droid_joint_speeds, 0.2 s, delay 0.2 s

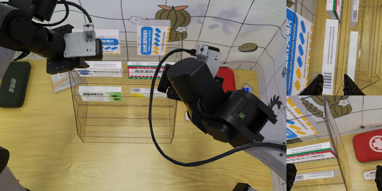R joints 47 71 81 -54 33 46, 287 -139 322, 80 5 -59, -12 -96 -25, 94. L joints -25 104 131 -92 18 62, 320 111 335, 24 -44 -86, -97 -5 -25, 26. Camera -47 -26 869, 45 -1 -89, -1 -100 1

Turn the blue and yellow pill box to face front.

[0.16, 0.34, 0.03, 0.79, 0.32, -0.69, 0.00, 0.09, -0.06, -0.07, 0.13, 0.13, -0.21, 0.51]
